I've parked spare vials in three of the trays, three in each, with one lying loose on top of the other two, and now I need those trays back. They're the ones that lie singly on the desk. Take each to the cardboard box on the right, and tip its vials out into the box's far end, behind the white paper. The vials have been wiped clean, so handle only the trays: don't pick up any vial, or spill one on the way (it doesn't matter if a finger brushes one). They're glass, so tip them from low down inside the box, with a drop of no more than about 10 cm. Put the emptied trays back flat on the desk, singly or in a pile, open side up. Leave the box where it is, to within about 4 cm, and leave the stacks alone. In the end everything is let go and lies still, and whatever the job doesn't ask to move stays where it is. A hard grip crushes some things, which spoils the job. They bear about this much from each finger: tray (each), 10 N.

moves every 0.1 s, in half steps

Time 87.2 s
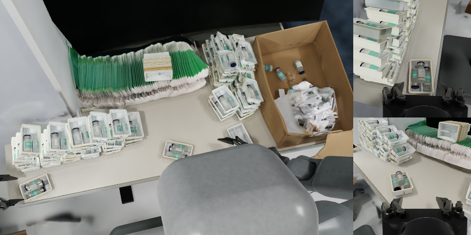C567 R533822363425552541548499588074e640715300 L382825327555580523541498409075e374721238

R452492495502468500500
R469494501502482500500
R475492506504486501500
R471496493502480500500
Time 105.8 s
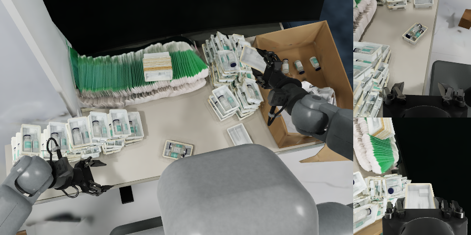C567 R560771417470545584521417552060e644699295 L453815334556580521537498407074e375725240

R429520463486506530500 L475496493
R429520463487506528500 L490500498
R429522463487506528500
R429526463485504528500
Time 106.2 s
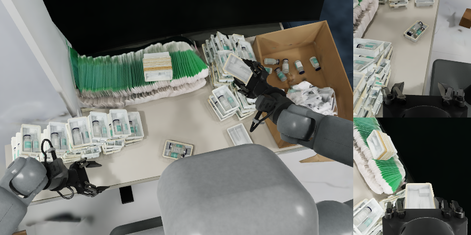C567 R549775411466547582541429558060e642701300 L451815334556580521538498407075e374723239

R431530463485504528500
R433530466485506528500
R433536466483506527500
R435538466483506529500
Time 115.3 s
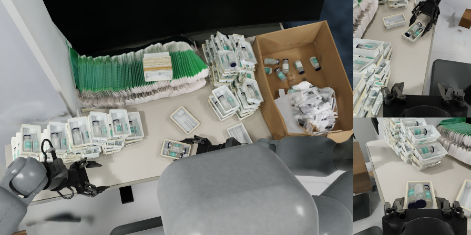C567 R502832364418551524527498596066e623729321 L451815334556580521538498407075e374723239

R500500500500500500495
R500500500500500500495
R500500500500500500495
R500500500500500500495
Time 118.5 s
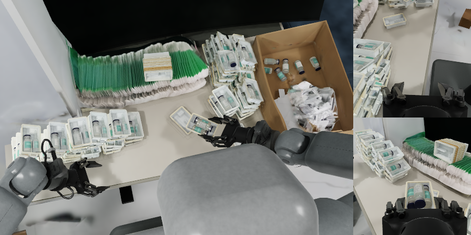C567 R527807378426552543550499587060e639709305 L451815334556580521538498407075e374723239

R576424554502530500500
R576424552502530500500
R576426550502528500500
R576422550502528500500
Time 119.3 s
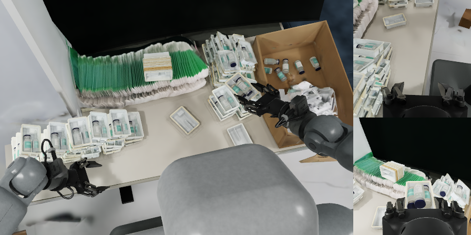C567 R555781396447552567578499562060e647694286 L451815334556580521538498407075e374723239

R556470537500518500500
R558476539502518500500
R563490544502520498500
R563500544500520498500
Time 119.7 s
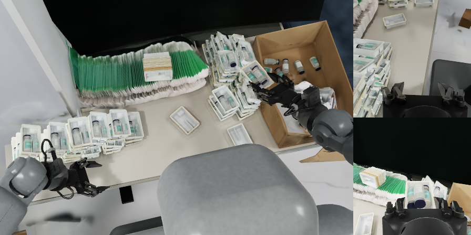C567 R569776404458551575587499549060e647693283 L451815334556580521538498407075e374723239

R560508541500518500500
R555514542500518500500
R551524542500518500500
R542528538500516500500
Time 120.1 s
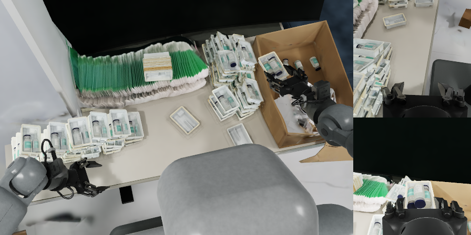C567 R581778411468551580592498538060e647693284 L451815334556580521538498407075e374723239

R542534538498516500500
R542536538498516500500
R540536538500516500500
R538540537500516500500
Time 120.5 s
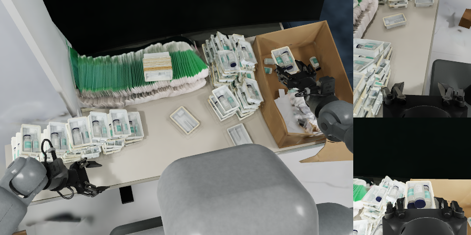C567 R594783420480551584597498524060e646696289 L451815334556580521538498407075e374723239

R538544537498516500500
R536544537498516500500
R536542537498516502500
R534544537498516502500
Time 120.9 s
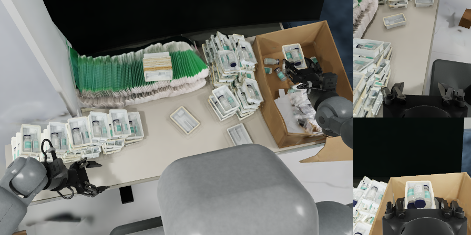C567 R603789426490551585599499513060e644700295 L451815334556580521538498407075e374723239

R536546539500516500500
R532548536500516500500
R532552536498516500500
R530552538498516500500
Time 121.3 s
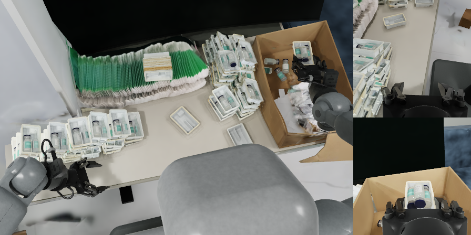C567 R615798435503551586600498498060e641705303 L451815334556580521538498407075e374723239

R528550538498516500500
R526552537498516500500
R525552539498504489500
R520550536497494481500
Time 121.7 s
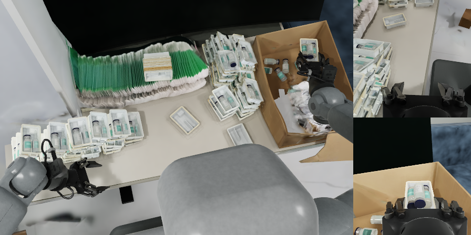C567 R623806442512551585599493490060e636711310 L451815334556580521538498407075e374723239

R510538522497494483500
R503534517497492485500
R503532519497488483500
R505530517497488483500
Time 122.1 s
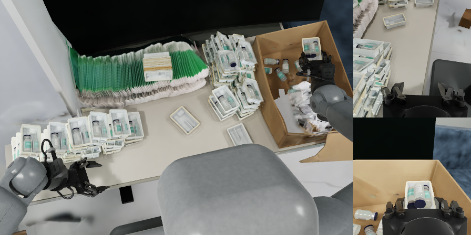C567 R627810446513550585598481496060e633714314 L451815334556580521538498407075e374723239

R498526512498492487500
R491518504496480467500
R486512501492466444500
R487506502491456427500
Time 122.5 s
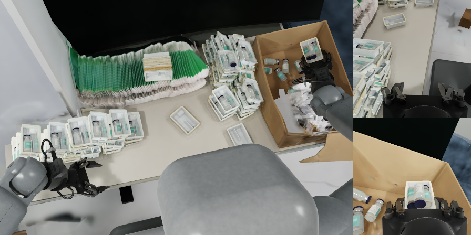C567 R627812447514550586586452514060e632714317 L451815334556580521538498407075e374723239

R487500506492450417500
R487502504492446411500
R485502503490444407500
R487502506490444407500
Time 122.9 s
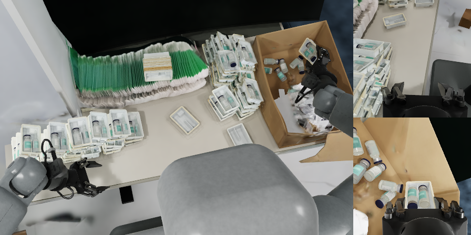C567 R625811448513547587536416540060e630711320 L451815334556580521538498407075e374723239

R483502505490444409500
R485502505490448411500
R483500505491450415500
R481500507492454430500
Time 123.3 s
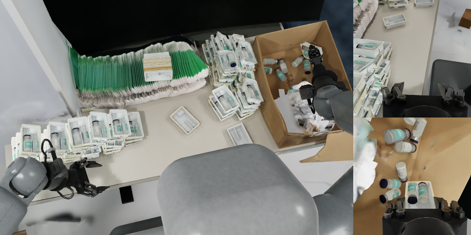C567 R622813447511546588461421546060e628707324 L451815334556580521538498407075e374723239

R481502505493460440500
R484496511497470451500
R483490517499476461500
R480490519500478465500
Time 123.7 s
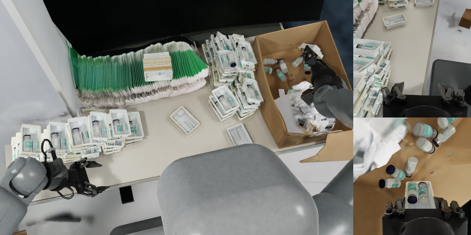C567 R620814448508546589423446535060e624703329 L451815334556580521538498407075e374723239

R483488517500478465500
R481492515500478465500
R483492515500480465500
R484498511498480463500
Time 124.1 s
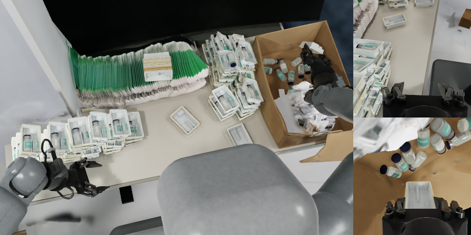C567 R620813449508544590408468524060e621701332 L451815334556580521538498407075e374723239

R482498509497478463500
R482500507498486479500
R485498505499494496500e498502502
R487502504e503504496
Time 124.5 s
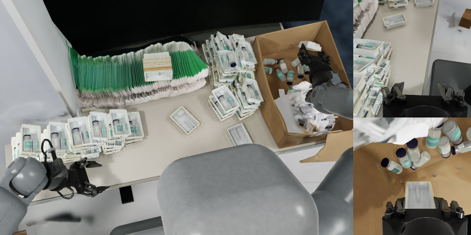C567 R618813450506544590404479517060e618700335 L451815334556580521538498407075e374723239

R496502501
R503506496
R501504496
hold
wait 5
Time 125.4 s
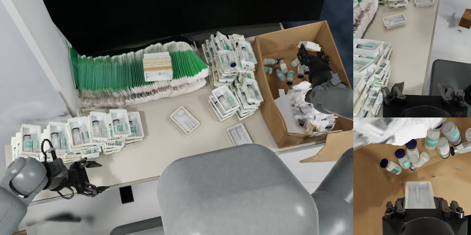C567 R617813450506544589404479517060e619701334 L451815334556580521538498407075e374723239

R500500500504512523500
R500500500506526548500
R494490491505522541500
R484478485504512525500
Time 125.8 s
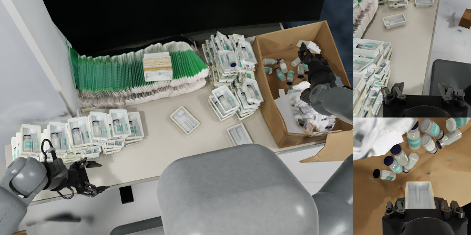C567 R617812450507543590413458527060e622702331 L451815334556580521538498407075e374723239

R470466474503510527500
R463452469504512533500
R462446465503514537500
R462442465503516539500
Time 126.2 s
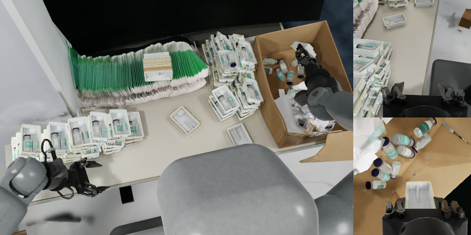C567 R609803442505544590429438534060e631698321 L451815334556580521538498407075e374723239

R462442465503516539500
R462442463503516539500e543496432
R464442461503516537500e539500432
R466442461503516537500
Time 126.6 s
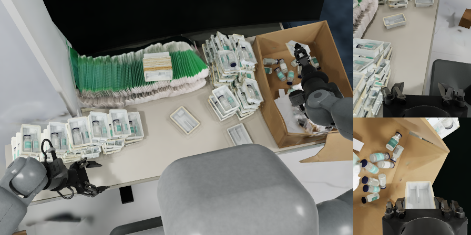C567 R602791435503544590452422540060e638697309 L451815334556580521538498407075e374723239

R465448459501516539500
R465444459501516539500
R463446457502514537500
R463450457504514535500
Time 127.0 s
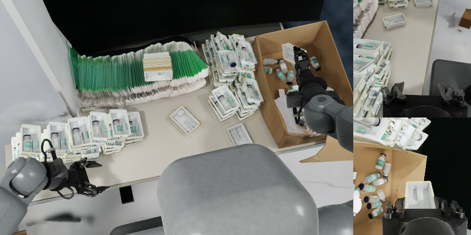C567 R595782426501545589479413544060e643697298 L451815334556580521538498407075e374723239

R458466454502516537500
R452480449500514536500
R450494448500514535500
R452506449500514535500
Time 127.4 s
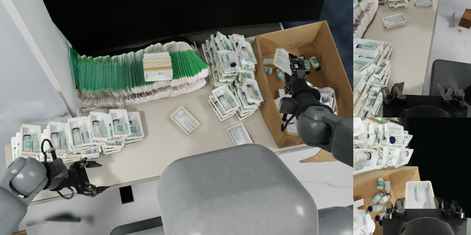C567 R588777416500544590508411544060e645697293 L451815334556580521538498407075e374723239

R446516448498512534500
R446518448498512534500
R444520449496512534500
R438522450496512534500
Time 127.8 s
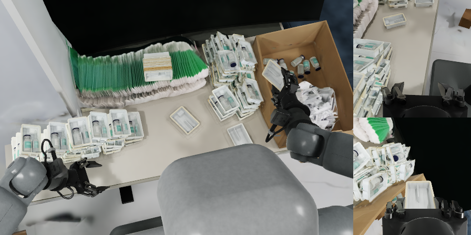C567 R582780407499545589532416543060e645697293 L451815334556580521538498407075e374723239

R434518451496512534500
R432522449496510534500
R434520451496510534500
R436524450494510533500
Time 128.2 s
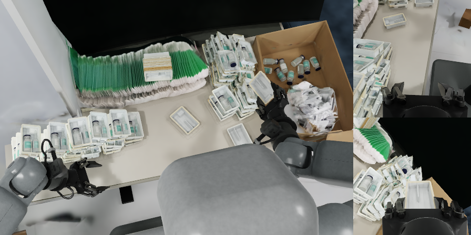C567 R571783397497546589559430539060e642698300 L451815334556580521538498407075e374723239

R434524450496510534500
R434528450494510533500
R436536450492510533500
R437536452494512533500
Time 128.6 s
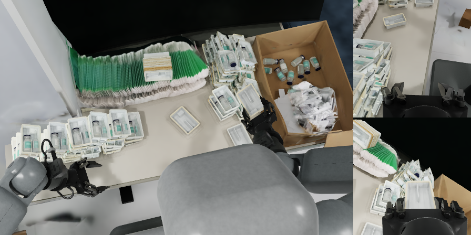C567 R564788389495548588577446534060e639701308 L451815334556580521538498407075e374723239

R437542454494510533500
R435546456494510533500
R444550460492512533500
R444554461492510533500e463556536
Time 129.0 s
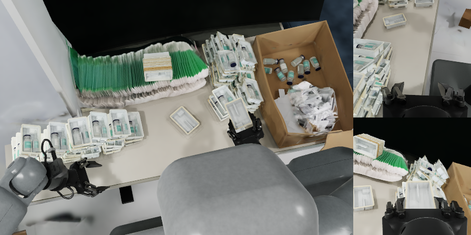C567 R554798379491549587592471526060e631710318 L451815334556580521538498407075e374723239

R449558465494512533500
R453562465492512533500
R451562467493510529500
R457562470493510527500
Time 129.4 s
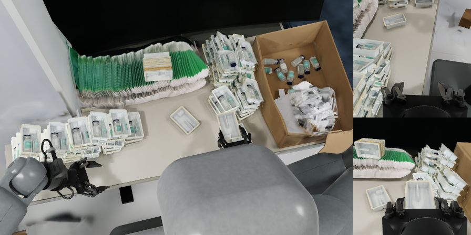C567 R548810373489550586598494517060e625720322 L451815334556580521538498407075e374723239

R454564471495502515500e474568495
R458564472497496504500e478568486
R475542481
R477538484
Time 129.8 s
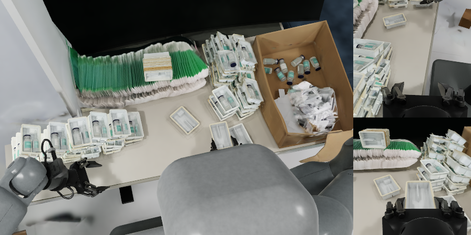C567 R543819369487552585599498517060e622730321 L451815334556580521538498407075e374723239

R474536489
R472538487e489544480
R477526490500496502500e501536472
R486524489
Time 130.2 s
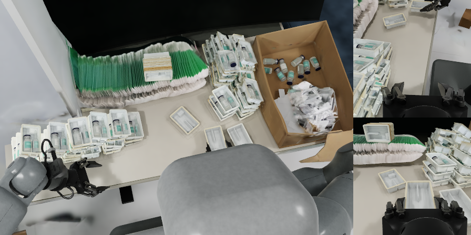C567 R540826367485551585598498518060e620737319 L451815334556580521538498407075e374723239

R491520492
R487516496
R484514497e498526477
R486512498e501528472
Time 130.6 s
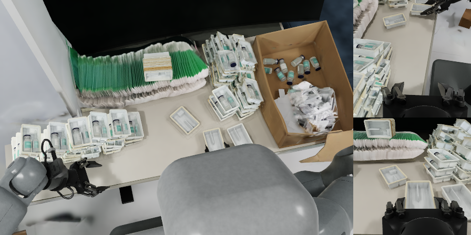C567 R538829367485551585598498519060e619740317 L451815334556580521538498407075e374723239

R491514494
R493514495
R486510498
R486506498e496516487
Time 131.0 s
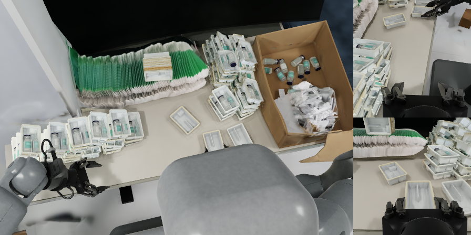C567 R538831366485551585598498519060e619742314 L451815334556580521538498407075e374723239

R488502500e499514486
R492502499
R496500501
R496500501
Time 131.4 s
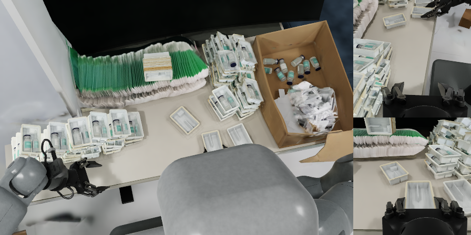C567 R538831366485551584598498518060e620743313 L451815334556580521538498407075e374723239

R496500501
R496500501
R494500499
R494500499
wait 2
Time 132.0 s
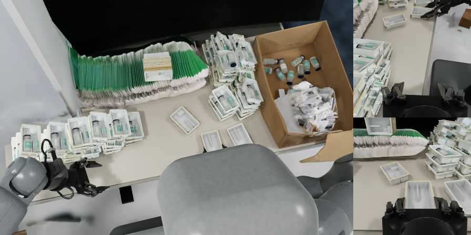C567 R537831366485551584598499519060e619743313 L451815334556580521538498407075e374723239

R500500500500500500520
R500498498500500500520
R502486490500500500514
R503474482
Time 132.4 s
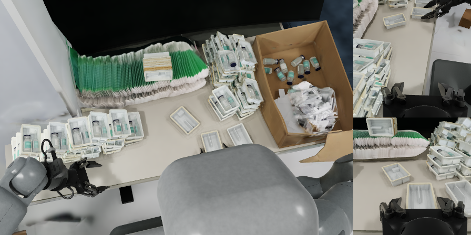C567 R536829365484551585598499519079e620743312 L451815334556580521538498407075e374723239

R511458472e530488471
R521446463e539482464
R526440458
R524440460
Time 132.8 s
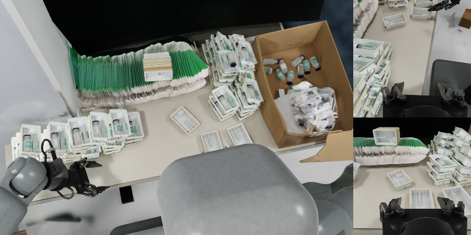C567 R537818358484551585598499519079e625741308 L451815334556580521538498407075e374723239

R520450467
R517462471
R516476480e519492473
R515484486e517496471
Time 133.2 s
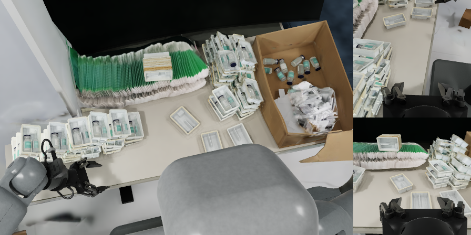C567 R538811353484551585598499519079e628738305 L451815334556580521538498407075e374723239

R515494495
R511498498
R508500501
R508500501
R508498501
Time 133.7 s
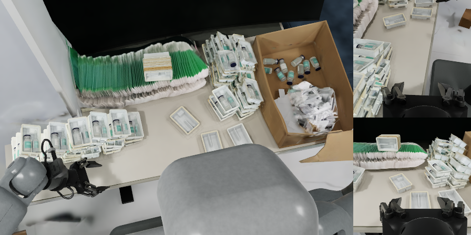C567 R539811352484551584598499519079e629738303 L451815334556580521538498407075e374723239

R508498501
R506500501
hold
hold
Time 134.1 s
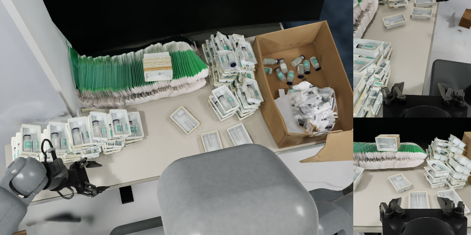C567 R540811352485551584598499519079e630737303 L451815334556580521538498407075e374723239

hold
hold
hold
hold
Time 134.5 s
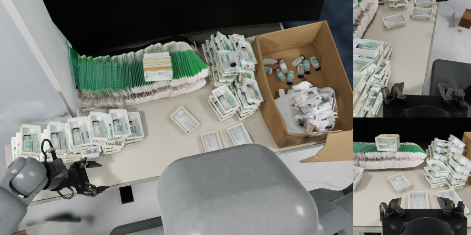C567 R540811352485551584598499519079e630737303 L451815334556580521538498407075e374723239

hold
hold
hold
hold
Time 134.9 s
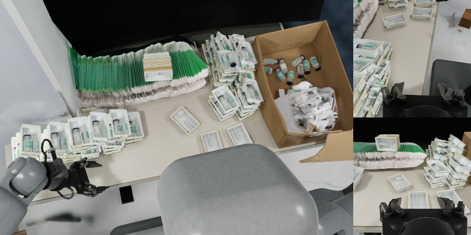C567 R540811352485551584598499519079e630737303 L451815334556580521538498407075e374723239

hold
hold
hold
hold
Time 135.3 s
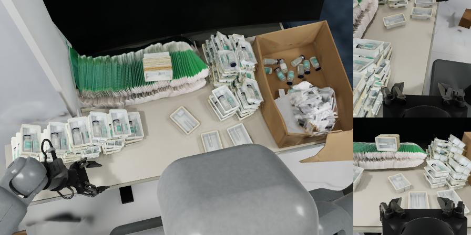C567 R540811352485551584598499519079e630737303 L451815334556580521538498407075e374723239

done
